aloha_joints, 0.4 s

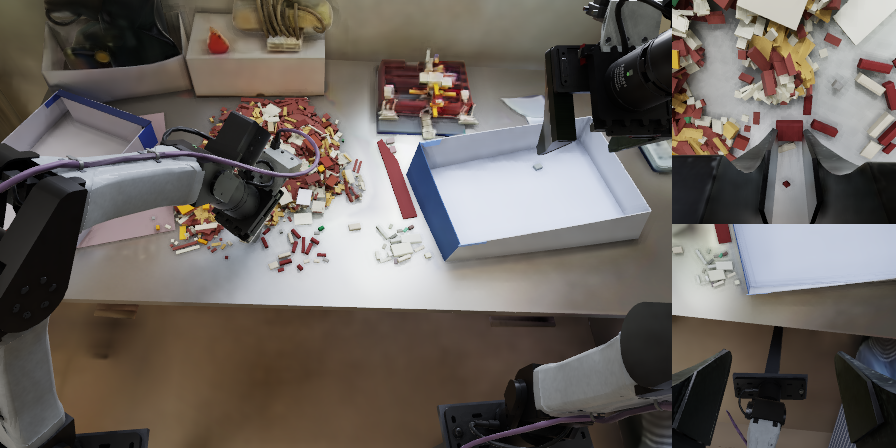R joints -11 86 110 -87 -6 -10, 275 -353 314, 46 1 -89, 1 -100 -1, 87. L joints -34 115 74 -25 4 9, 348 67 17, 29 -29 -91, -70 -72 0, 19. Camera -79 -9 730, 52 -9 -85, -8 -100 5
[-0.593, 2.008, 1.300, -0.441, 0.075, 0.159, 0.22, -0.200, 1.498, 1.914, -1.521, -0.103, -0.175, 1.00]

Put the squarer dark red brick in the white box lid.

[-0.450, 1.868, 1.493, -0.783, 0.125, 0.263, 0.00, -0.200, 1.498, 1.914, -1.521, -0.103, -0.175, 1.00]
